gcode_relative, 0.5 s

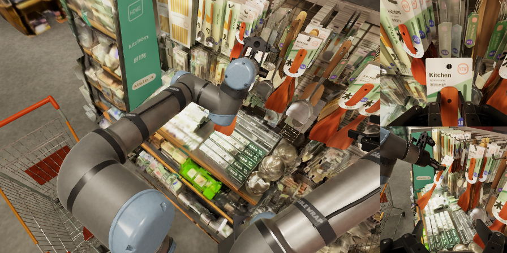R 219 -415 1416, 69 49 -53, 57 -82 -1, 88. L 535 -183 1324, 77 -30 -56, -40 -92 -6, 30. Camera -125 8 1884, 55 3 -84, 7 -100 1

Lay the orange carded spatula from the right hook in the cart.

T2 G91 G1 X67.7 Y127.2 Z-57.7 A5.0 B4.9 C9.4 S0.1
